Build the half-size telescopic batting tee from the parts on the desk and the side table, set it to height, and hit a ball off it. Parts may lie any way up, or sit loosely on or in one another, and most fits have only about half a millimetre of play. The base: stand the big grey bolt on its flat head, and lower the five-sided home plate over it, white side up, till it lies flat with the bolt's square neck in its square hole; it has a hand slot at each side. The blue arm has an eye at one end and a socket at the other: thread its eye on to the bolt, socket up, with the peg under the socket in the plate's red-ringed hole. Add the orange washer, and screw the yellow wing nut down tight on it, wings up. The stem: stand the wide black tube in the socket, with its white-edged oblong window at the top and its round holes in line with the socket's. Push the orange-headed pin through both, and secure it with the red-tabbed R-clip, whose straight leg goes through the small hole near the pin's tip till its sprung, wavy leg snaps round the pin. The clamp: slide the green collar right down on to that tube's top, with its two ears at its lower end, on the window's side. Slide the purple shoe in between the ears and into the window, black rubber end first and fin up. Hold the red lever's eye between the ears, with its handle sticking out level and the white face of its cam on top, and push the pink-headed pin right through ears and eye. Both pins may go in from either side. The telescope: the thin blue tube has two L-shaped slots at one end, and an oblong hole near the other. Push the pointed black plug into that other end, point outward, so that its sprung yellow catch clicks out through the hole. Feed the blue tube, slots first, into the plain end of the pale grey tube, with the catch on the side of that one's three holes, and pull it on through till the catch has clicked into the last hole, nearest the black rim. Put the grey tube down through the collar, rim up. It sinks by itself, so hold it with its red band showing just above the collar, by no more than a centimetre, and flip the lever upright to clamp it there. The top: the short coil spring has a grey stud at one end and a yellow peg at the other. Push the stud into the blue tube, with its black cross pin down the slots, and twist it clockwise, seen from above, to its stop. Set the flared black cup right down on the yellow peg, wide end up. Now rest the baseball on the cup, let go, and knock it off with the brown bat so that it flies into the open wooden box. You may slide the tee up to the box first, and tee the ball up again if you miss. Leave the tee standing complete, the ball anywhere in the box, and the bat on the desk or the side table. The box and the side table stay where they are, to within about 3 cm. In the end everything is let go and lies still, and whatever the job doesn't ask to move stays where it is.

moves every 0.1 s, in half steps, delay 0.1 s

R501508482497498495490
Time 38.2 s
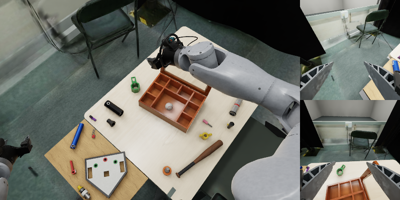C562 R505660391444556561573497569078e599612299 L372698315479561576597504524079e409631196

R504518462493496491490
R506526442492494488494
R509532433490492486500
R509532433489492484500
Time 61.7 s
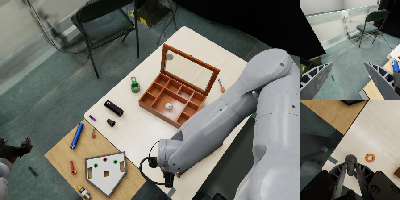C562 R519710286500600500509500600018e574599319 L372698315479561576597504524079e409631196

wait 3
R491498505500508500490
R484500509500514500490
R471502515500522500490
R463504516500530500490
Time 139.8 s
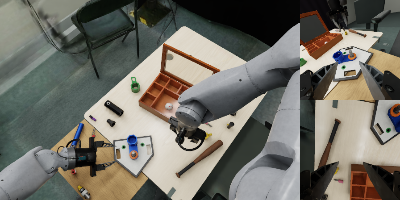C562 R536702318501600498417502555061e582575316 L468708302585547523511527404054e408615239

R540502515502542500500
R540502515502540500500
R542502515502540500500
R540502515502540500500e557522461
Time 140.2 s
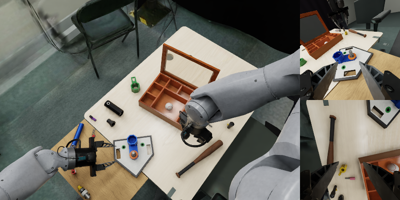C562 R545703320501600498435502576061e591578311 L468708302585547523511527404054e408615239

R540504515502542500500e554524458
R540506513502542502500
R540508515502540502500
R536508514502536500500
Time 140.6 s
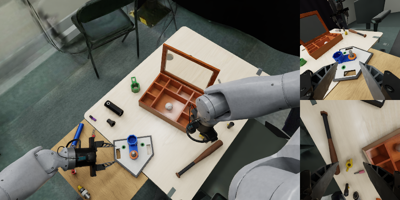C562 R553704322501600498459502591061e601582304 L468708302585547523511527404054e408615239

R525506510502524500500
R519506507502520500500
R519506507500520500500
R517506507500518500500
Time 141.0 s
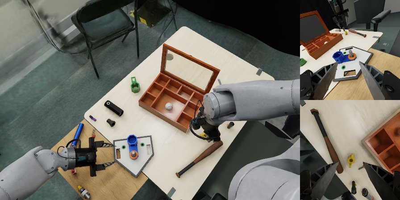C562 R558706323501600499476501597061e605585299 L468708302585547523511527404054e408615239

R515504507502516500500
R511502504502512500500
R511502506500512500500
R513504508500512500500
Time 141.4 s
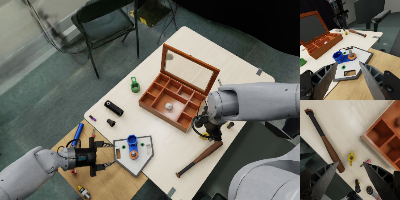C562 R561706324500600499486501599061e608587296 L468708302585547523511527404054e408615239

R513504508502512498500
R510504502502506498500
hold
hold
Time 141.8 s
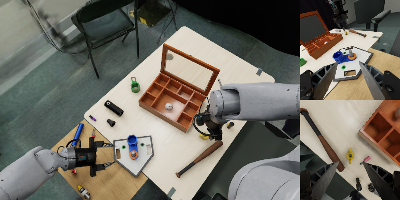C562 R563707325501600500492500600061e608587295 L468708302585547523511527404054e408615239

hold
hold
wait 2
R500516500500502500486
R500532500500502500486
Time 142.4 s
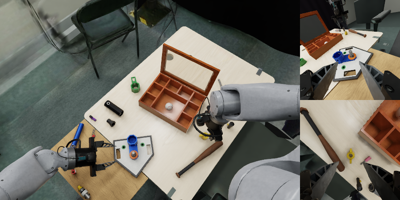C562 R562708325500600500492500600058e608587296 L468708302585547523511527404054e408615239

R507546495498498498492
R507546493
R507542493
R505528495
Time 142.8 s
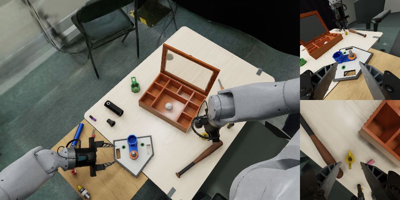C562 R562715325500600500493500600048e602587303 L468708302585547523511527404054e408615239

R503522496
R500520498
R502520498
R502518498
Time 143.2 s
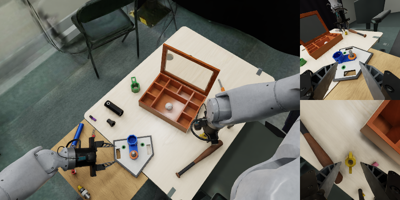C562 R563719325500600500492500600048e598588307 L468708302585547523511527404054e408615239

R500514498
R500514498
R500516500
R500514500
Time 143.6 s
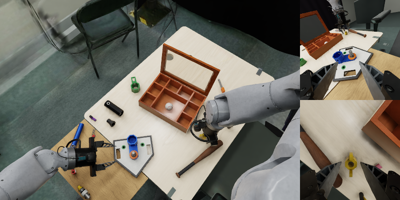C562 R563722325501600500492501600048e596589308 L468708302585547523511527404054e408615239

R500506498
hold
hold
hold
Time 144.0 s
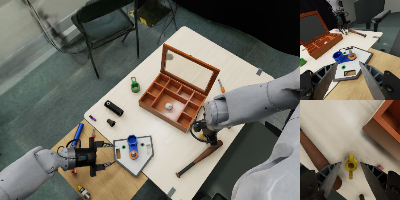C562 R563723325501600499492501600048e595590309 L468708302585547523511527404054e408615239

R500502500500500500460
R500502500500500500460
R500500500500500500466
R500500502500500500473
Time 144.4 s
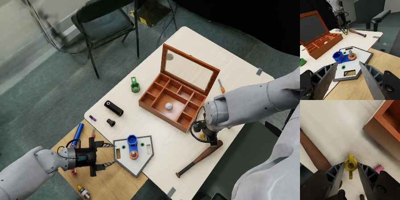C562 R563724325501600499492501600028e595590309 L468708302585547523511527404054e408615239

R500500502500500500473
R500500500500500500473
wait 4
R500492502
R500482502
R500464502
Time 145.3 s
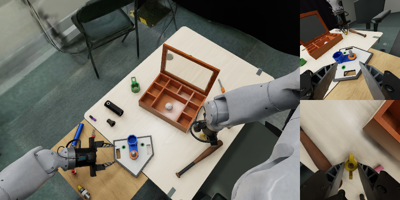C562 R563723325501600499492501600028e596589308 L468708302585547523511527404054e408615239

R498452502
R495452505
R495458507
R495476505
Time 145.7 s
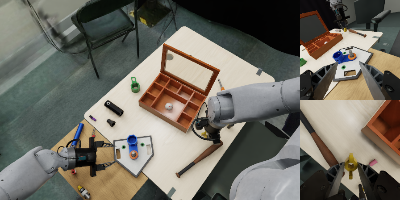C562 R563715324502600499492501600028e601587303 L468708302585547523511527404054e408615239

R495490505
hold
hold
hold
